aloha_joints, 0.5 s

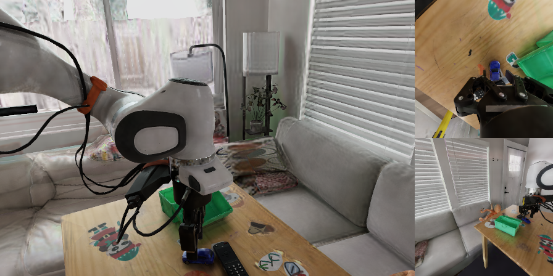R joints -3 2 -2 -126 -1 127 35, 531 -51 39, -1 0 -100, 63 78 -1, 59. Camera 322 -491 467, 46 81 -36, 87 -50 -3
[-0.058, 0.042, -0.036, -2.195, -0.017, 2.225, 0.603, 0.67]

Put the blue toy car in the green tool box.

[-0.062, 0.074, -0.038, -2.212, -0.015, 2.281, 0.578, 0.67]
